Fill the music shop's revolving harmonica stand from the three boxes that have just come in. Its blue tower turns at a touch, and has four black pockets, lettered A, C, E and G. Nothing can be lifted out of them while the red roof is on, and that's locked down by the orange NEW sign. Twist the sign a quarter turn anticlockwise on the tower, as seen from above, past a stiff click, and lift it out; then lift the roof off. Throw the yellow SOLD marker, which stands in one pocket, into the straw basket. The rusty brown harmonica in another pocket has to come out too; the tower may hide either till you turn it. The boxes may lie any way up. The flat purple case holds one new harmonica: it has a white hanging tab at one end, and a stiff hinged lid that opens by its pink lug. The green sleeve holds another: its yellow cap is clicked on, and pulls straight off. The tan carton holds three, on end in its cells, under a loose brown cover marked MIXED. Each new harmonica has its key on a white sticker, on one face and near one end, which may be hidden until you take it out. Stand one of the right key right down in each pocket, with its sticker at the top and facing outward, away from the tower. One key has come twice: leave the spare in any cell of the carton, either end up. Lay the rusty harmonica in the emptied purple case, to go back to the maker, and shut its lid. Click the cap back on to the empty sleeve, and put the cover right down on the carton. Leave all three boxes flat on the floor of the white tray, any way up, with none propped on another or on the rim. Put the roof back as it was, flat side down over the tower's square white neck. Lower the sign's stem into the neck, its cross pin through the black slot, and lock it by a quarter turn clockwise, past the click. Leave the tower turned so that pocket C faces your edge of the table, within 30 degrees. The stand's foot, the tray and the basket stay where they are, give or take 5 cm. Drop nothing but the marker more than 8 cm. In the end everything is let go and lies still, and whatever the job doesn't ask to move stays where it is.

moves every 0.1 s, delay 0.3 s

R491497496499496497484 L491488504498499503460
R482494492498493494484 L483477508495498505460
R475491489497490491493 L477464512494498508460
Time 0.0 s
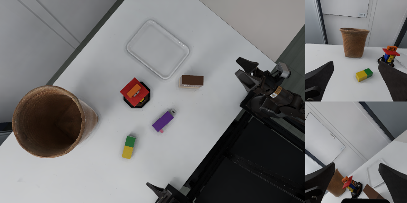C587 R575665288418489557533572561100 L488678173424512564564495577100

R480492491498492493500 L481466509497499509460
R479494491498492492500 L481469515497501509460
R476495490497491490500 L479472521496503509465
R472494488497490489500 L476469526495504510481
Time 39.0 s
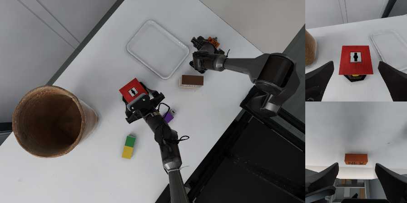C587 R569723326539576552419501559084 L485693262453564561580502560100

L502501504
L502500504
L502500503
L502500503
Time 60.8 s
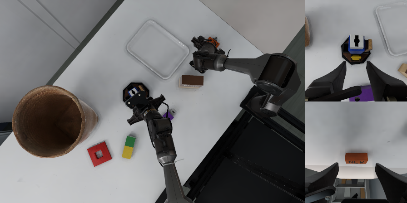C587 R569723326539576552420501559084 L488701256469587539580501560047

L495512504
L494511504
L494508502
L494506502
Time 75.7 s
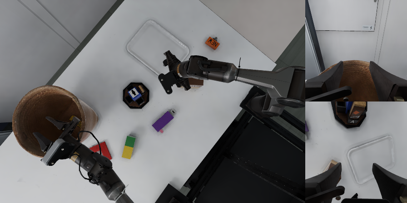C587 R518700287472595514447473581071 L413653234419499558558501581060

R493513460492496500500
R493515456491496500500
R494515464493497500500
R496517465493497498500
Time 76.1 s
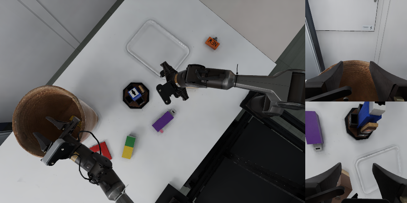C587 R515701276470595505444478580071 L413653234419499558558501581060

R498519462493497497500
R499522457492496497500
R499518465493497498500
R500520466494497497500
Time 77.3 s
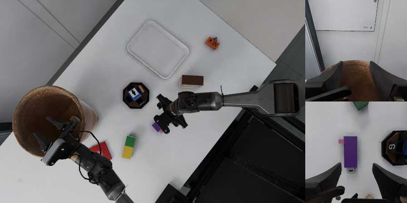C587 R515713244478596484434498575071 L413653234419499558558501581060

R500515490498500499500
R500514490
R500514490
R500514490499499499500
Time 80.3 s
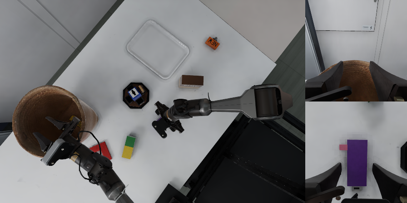C587 R514727238480596481434501575071 L413653234419499558558501581060

R499505499
R499503499
hold
hold
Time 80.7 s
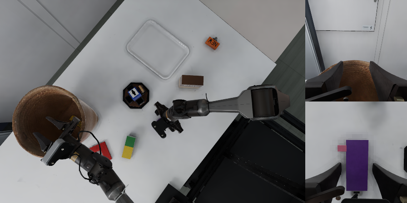C587 R513730237480596481434501575071 L413653234419499558558501581060

hold
R500500500501501500460
R500500500501501500460
R500500500500501500460
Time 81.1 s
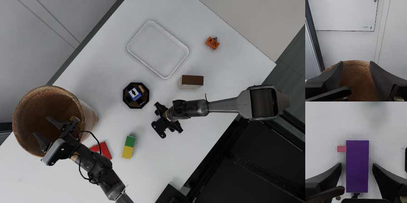C587 R513730237480596481434501575071 L413653234419499558558501581060

R500500501500500499460
R500500502500500499460
R500500502501500499460
hold
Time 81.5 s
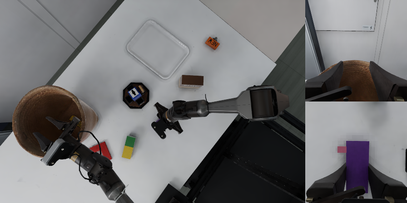C587 R513730237480596481434501575042 L413653234419499558558501581060

hold
hold
hold
hold
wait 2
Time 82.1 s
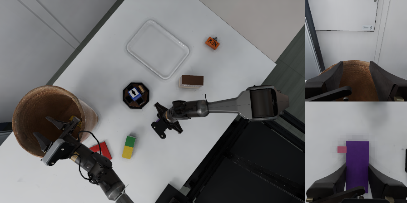C587 R513730237480596481433501575042 L413653234419499558558501581060

hold
hold
R501487500
R501475499
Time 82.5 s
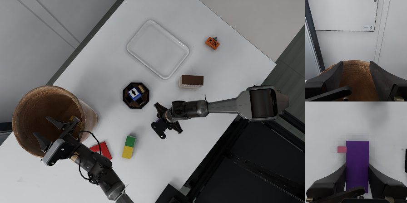C587 R513730237481596482433501574042 L413653234419499558558501581060

R501473484499494501490
R499473469499489503490
R497477465499487504490
R498481460498484504490
R499483458498483504490
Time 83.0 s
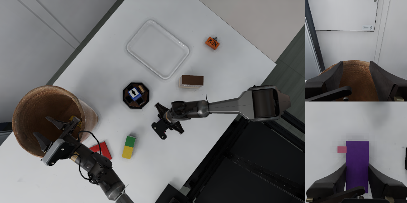C587 R515728235485597482432503573042 L413653234419499558558501581060

R499485458498483504490
R500487456498483503490
R500490459498485502490
R500491464498486502490
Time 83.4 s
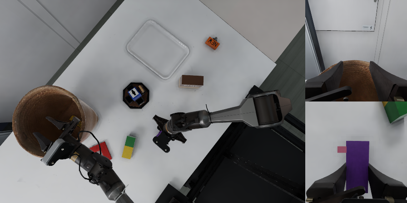C587 R515723223486597479421502561042 L413653234419499558558501581060

R500492470498489502490
R500492478498492502490
R499495482498494501490
R499498485498494501490
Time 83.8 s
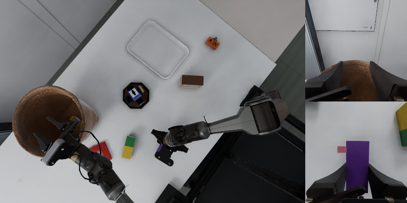C587 R516722211489597476412502547042 L413653234419499558558501581060

R498499486498495502490
R499499486498495502490
R498498486498496502490
R497497487498496503490
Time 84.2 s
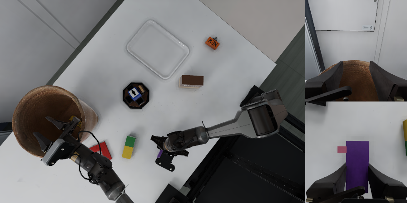C587 R516723207491597476409502541042 L413653234419499558558501581060

R497497487497496503490
R496496489497497503490
R495495491497498503490
R494493492498499503490
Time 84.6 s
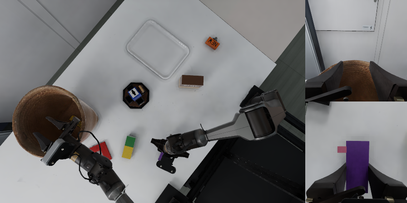C587 R517725204493597476407503538042 L413653234419499558558501581060

R494492493498499503490
R495492494497499503490
R496493495498499503490
R496493495498499503490
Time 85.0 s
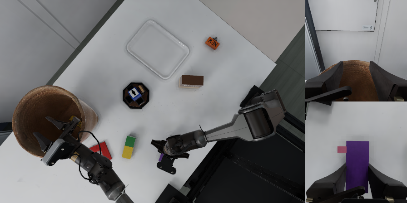C587 R517726203494597475407503536042 L413653234419499558558501581060

R496493495498500503490
R496494495498500503490
R496493495498500503490
R496493496498499503490
R497494496498499502490
R497494496498500502490
R496493496498500503490
R497494496498499502490
R497494496498500502490
R496493496498500503490
R496493496498500502490
R497493496498500502490
R497493496498500502490
R497493496498499503490
R497493496498499502490
R497494496498500502490
R496494496498500503490
R497493496498500502490
R497493496498500502490
R497494496498500502490
R497494496498500502490
R496493496498500503490
R497493496498500502490
R497493496498500502490
R497494496498500502490
R497493496498500502490
R496493496498500503490
R497493496498499503490
R495497495497499503490
R494500494497500504490
R494502493496500504490
R494503493496500504490
R496502494497499504490
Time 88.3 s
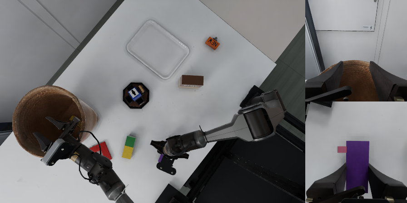C587 R516726202493596475407502536042 L413653234419499558558501581060

R497502496498499503490
R497503496498500503490
R497501496498500502490
R498499496498500502490
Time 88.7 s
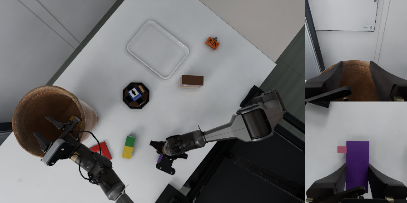C587 R515728201491596473407501536042 L413653234419499558558501581060

R498497496498499502490
R498495496498499502490
R498495496498499502490
R497495496498500502490
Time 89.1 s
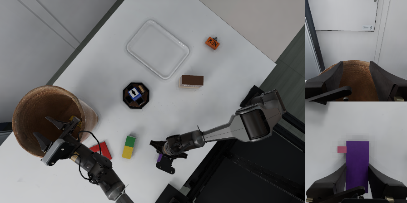C587 R515730201491596473407501536042 L413653234419499558558501581060

R498495496498500502490
R497495496498500502490
R498495496498500502490
R497495496498500502490
R497495496498500502490
R497495496498500502490
R497495496498500502490
R497494496498500502490
R497495497498500503490
R498495497
R498496498
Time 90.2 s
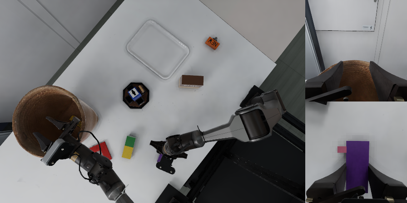C587 R515730201491596473407501536042 L413653234419499558558501581060

R499495498
R499495498
R499495498499499501529
R499495498499499501529
